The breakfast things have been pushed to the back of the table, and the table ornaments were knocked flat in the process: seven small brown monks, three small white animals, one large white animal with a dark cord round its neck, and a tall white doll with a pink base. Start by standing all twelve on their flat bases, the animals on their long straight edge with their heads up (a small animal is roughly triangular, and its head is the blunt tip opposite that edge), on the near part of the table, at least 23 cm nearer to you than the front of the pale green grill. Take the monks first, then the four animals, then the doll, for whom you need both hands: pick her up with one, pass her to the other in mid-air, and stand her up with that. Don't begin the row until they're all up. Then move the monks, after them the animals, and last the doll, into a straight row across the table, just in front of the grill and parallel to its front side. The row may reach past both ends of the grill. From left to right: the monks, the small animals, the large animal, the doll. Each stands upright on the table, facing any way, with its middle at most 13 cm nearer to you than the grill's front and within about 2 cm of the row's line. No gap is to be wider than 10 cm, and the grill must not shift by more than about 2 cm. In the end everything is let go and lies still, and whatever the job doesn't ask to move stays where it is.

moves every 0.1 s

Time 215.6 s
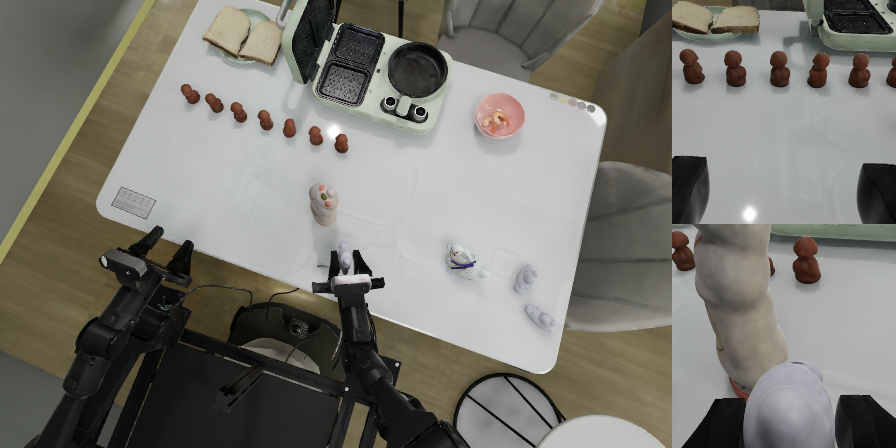C578 R511708279489534594599511507032 L419691285534531589593500464055

R565468523504512503490
R561470539502511501490
R545481559499506498490
R532490573497502496490
R518500581496499495490
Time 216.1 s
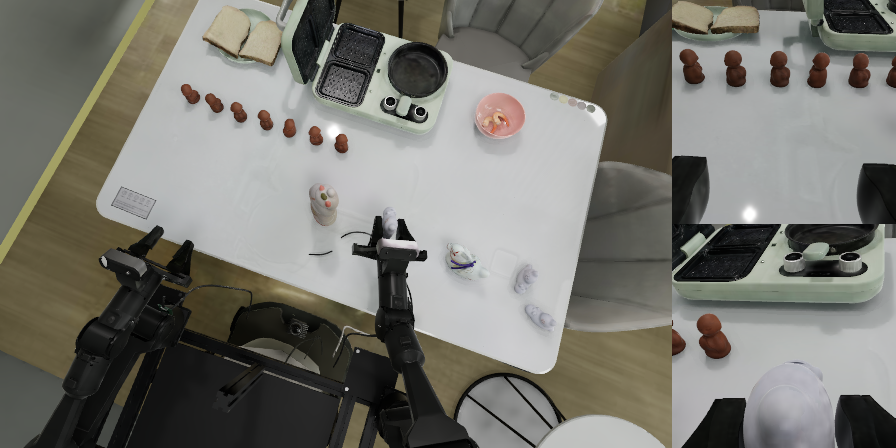C578 R532698299502532595599511494032 L419691285534531589593500464055

R510506583496497495490
R500510582498495496490
R494512580499494496490
R487516576500494496490
R483519573501493497490
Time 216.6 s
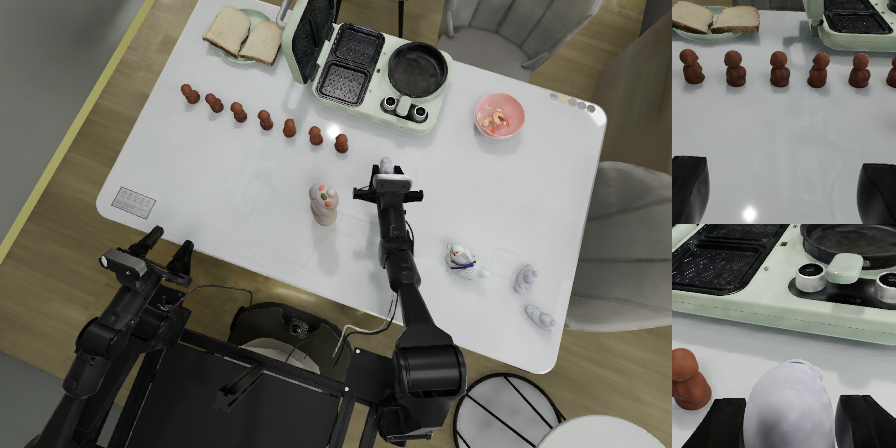C578 R532706329498538593600505500032 L419691285534531589593500464055

R483523564502494497490
R484524556502495497490
R488518542504496498490
R490511531505497499490
R493502519506498500490
